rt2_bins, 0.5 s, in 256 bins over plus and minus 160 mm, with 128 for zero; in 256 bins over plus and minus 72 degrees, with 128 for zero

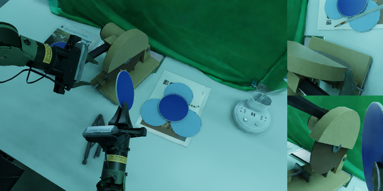R 319 -81 243, 91 41 4, 37 -86 35, 3. L 338 32 315, 50 -36 -79, -86 -15 -48, 51. Camera 106 -265 829, 41 23 -88, 50 -87 1

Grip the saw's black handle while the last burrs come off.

0 182 136 109 192 157 110 255 156 163 115 97 156 204 121
